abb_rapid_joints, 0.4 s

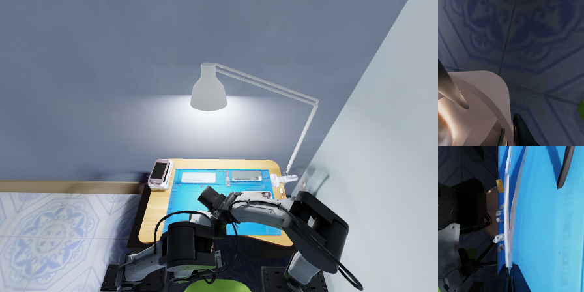R joints 55 96 51 -30 -14 -35, 151 20 17, -6 35 -93, 100 4 -5, 3. L joints -81 134 20 45 -21 1, 95 43 -162, 40 -27 -88, -91 -25 -33, 7. Camera -82 -26 795, 65 2 -76, 2 -100 -1
T_ROB_R: MoveAbsJ [55.2,95.8,50.8,-29.8,-14.5,-34.5], vmax, fine, tool0;
T_ROB_R: g_MoveTo 3.4;
T_ROB_L: MoveAbsJ [-81.3,134.1,19.9,44.6,-20.6,0.6], vmax, fine, tool0;
T_ROB_L: g_MoveTo 6.8;

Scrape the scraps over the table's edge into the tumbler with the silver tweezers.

T_ROB_R: MoveAbsJ [57.0,90.3,51.7,-37.5,-14.1,-32.3], vmax, fine, tool0;
T_ROB_R: g_MoveTo 0.0;
T_ROB_L: g_MoveTo 2.8;
